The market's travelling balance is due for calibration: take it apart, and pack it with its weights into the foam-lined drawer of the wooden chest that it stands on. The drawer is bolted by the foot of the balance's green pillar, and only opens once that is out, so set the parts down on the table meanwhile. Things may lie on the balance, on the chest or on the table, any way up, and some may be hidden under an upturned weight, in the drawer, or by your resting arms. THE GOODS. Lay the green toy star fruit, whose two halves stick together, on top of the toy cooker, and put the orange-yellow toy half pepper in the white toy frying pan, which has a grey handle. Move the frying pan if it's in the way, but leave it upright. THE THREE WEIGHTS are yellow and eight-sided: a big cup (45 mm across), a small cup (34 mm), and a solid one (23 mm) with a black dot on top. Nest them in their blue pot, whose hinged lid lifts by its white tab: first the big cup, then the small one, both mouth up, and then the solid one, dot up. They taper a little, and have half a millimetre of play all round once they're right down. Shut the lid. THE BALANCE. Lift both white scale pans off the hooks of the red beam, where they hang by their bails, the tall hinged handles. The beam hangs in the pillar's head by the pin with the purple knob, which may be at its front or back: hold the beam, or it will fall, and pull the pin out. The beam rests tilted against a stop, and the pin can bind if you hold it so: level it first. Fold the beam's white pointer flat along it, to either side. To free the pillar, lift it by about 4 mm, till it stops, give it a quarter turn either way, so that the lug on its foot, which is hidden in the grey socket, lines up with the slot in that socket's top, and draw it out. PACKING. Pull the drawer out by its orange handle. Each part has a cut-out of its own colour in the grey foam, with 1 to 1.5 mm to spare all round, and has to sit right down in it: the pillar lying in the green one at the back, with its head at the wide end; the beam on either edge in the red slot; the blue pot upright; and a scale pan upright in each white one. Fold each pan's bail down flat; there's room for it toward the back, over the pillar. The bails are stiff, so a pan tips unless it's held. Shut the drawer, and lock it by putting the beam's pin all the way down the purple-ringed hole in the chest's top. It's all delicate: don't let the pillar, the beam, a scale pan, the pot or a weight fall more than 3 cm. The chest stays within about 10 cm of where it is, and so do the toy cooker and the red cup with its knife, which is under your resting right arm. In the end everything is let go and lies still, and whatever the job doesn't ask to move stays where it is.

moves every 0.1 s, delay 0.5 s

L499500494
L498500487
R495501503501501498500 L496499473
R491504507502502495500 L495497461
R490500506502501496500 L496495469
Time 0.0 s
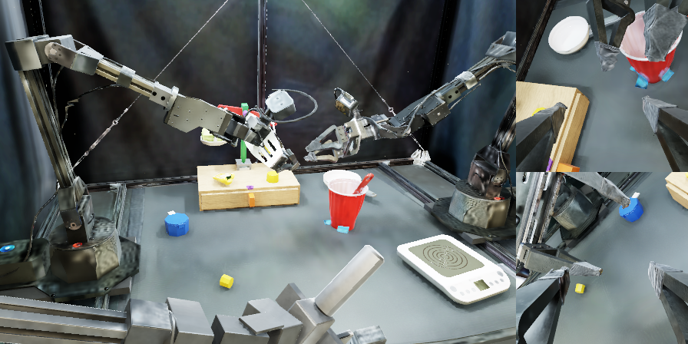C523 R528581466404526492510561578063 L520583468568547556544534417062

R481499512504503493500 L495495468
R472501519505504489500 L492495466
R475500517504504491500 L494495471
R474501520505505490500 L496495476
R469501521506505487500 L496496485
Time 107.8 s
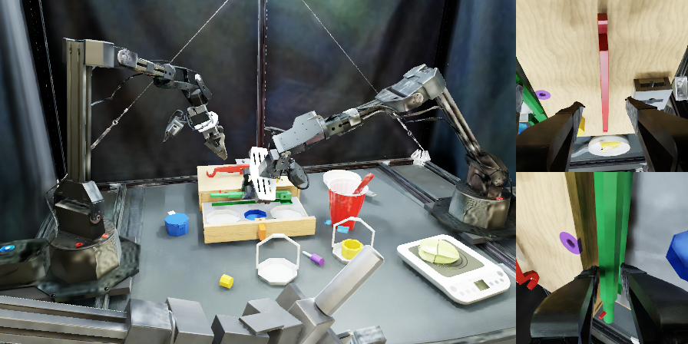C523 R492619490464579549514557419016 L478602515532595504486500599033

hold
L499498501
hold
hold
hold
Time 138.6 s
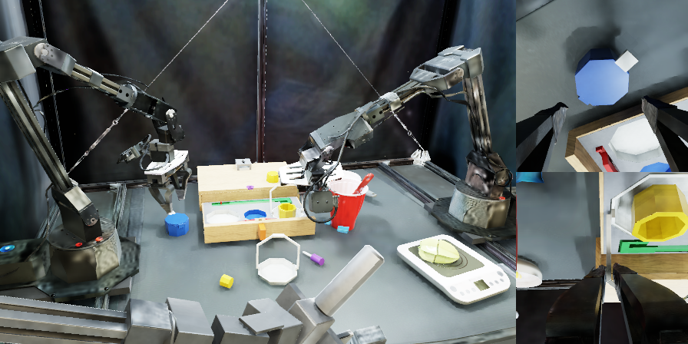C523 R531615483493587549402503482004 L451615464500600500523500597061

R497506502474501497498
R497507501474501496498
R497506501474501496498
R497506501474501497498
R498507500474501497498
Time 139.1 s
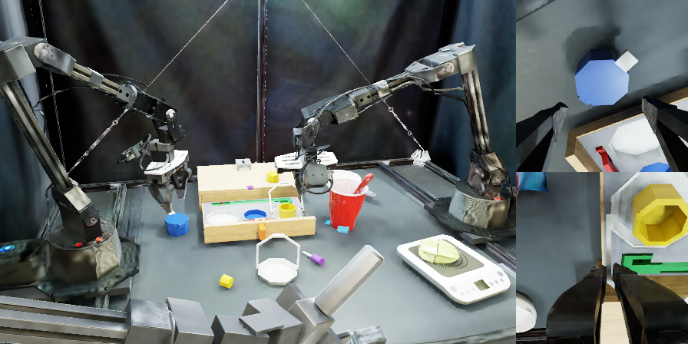C523 R531617487499599515402502482004 L451615464500600500523500597061

R497506500474501497498
R498507499475500496498
R498504497482500497498
R498503498483500498498
R498504497481500498498
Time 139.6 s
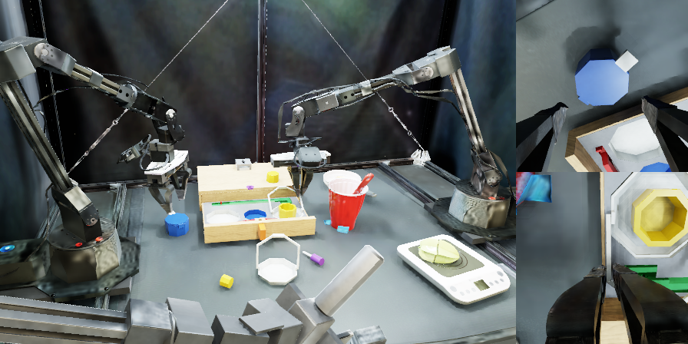C523 R530620489505598479402502482004 L451615464500600500523500597061

R498503497484500499498
R497501497486500499498
R498502497487499499498
R498501498490499500498
R498499497494500501498
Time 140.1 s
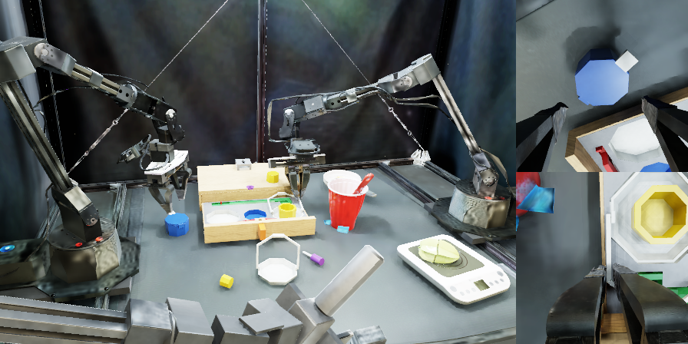C523 R530623489510588453402502482003 L451615464500600500523500597061

R498499497497500501498
R497499497
R497499498
R498500497
R498500498
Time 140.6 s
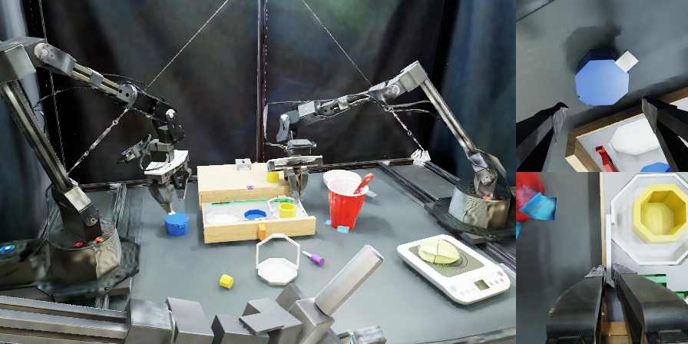C523 R530624489512580441402502482003 L451615464500600500523500597061

R497499498
R497499498
R497500498499499501514 L501506500
R498500498499500501513 L502512500
R499500499499500501509 L501525499
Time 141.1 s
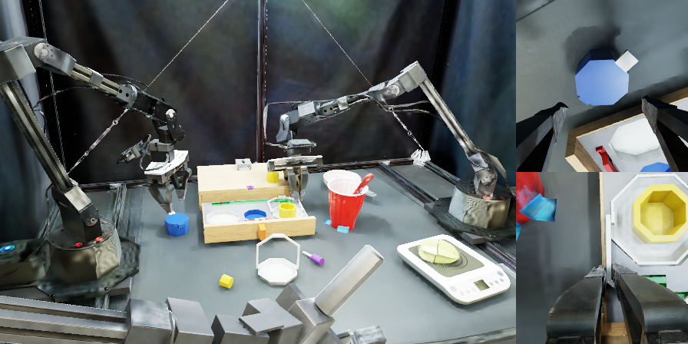C523 R530624489512580441402502483003 L451615464500600500523500597061

L500531499
L500525498
R499496501 L499520498
R499492503 L499519498
R499488505 L499516498
R497484506 L498516497
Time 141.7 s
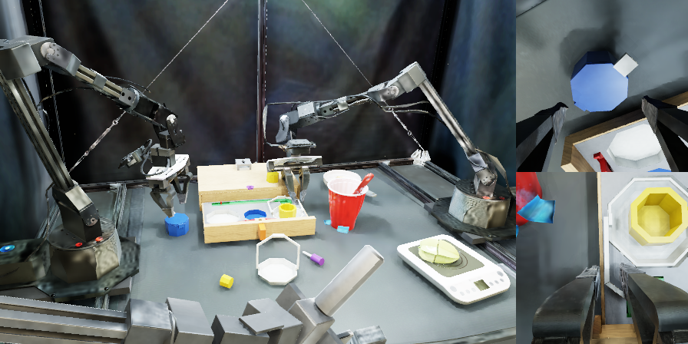C523 R530624489512579440402501483014 L452621465501600500523499597061

R500500500500500500500 L500500500500500500500
R500500500 L500500500
hold
R500497498
R500497498
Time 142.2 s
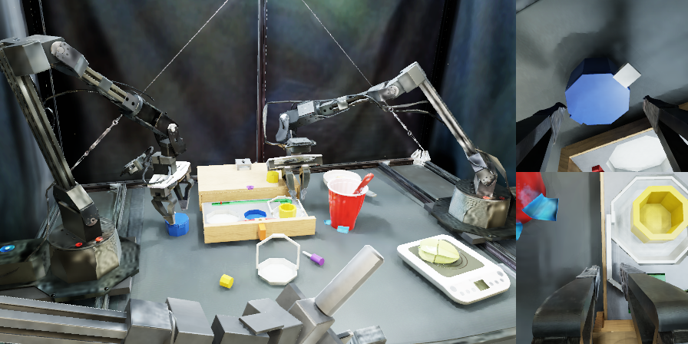C523 R530623490513579440402502482014 L452623465502600501524498597063

R500497499
R499495498 L500500500
R499494499 L500500498500500501500
R498491500 L499500498
R497488501 L499500497499500502500
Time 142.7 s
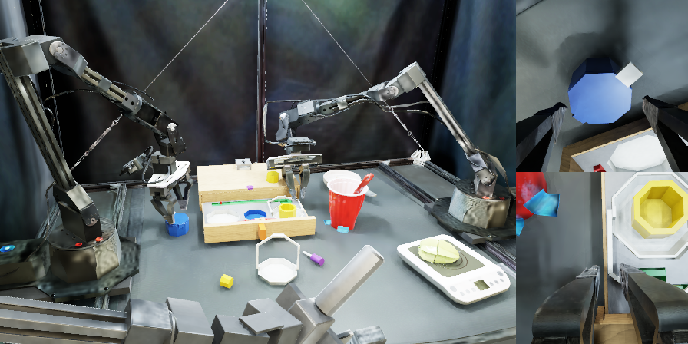C523 R531623491513579440402502482014 L452623465501600501524499597062

R496488501 L500500497
R496487501 L500502498
R496487502 L500503500
R496487502 L501503500
R496486502 L501504500
R495485502 L500506499
R495485502 L500506499
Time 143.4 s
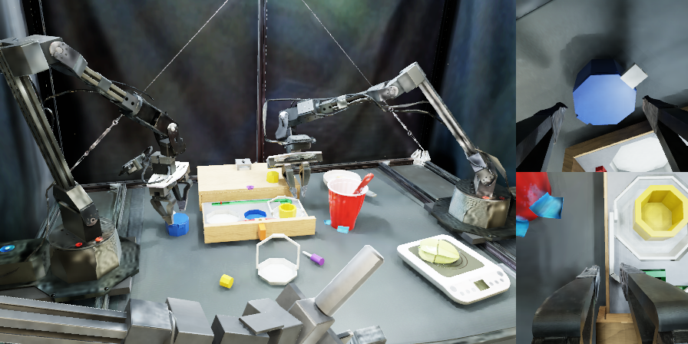C523 R531621491514579440402503481014 L452623464500600499523501597062

R496488502 L499508498
R496487501 L499510498
R496489501 L498509497
R496490501 L498509497
R497491501 L498510497
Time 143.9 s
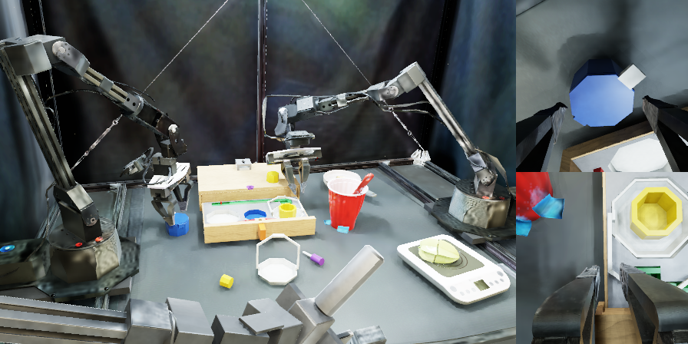C523 R530619492514578440402503481014 L452624465500600500523500597062

R497492500 L498508497
R497493500 L498506496
R497492499 L497504496
R498494500 L497504496
R499495500 L497503496
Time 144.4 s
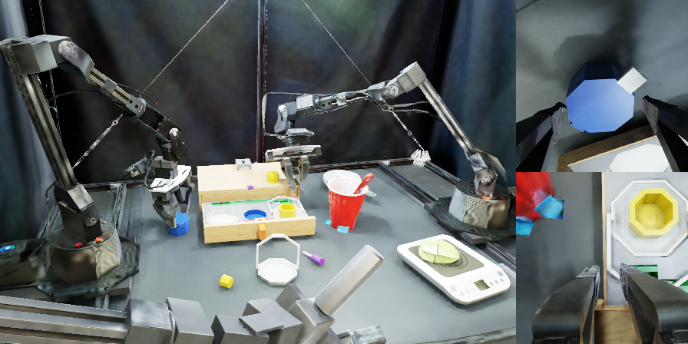C523 R530618492514579440402503481014 L453626466500600500523500597062

R500498500 L497503496
L498503496
hold
hold
hold
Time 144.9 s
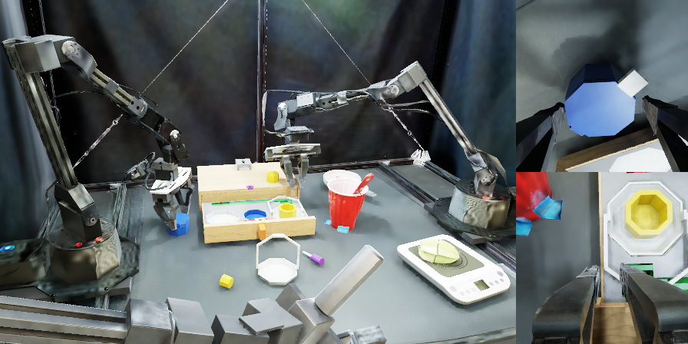C523 R529616492513579440402502482014 L453627466500600500523500597062

hold
R506495502 L500500500500500500480
R512490503 L500500500500501500480
R521481508 L500500500500500500488
R528477512 L500500500500500500490
R529477513499499499500 L500500500500500500490
